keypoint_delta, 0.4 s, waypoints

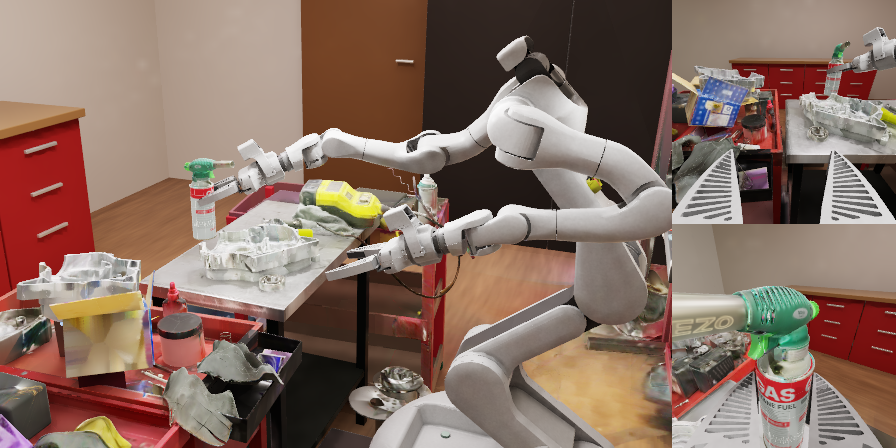R -376 623 1928, -92 37 -14, -15 0 99, 71. L 12 650 1507, -86 37 35, 37 -1 93, 119. Camera 797, 0 34 94, 100 0 0

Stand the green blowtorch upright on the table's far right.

R556498626481502597518501516
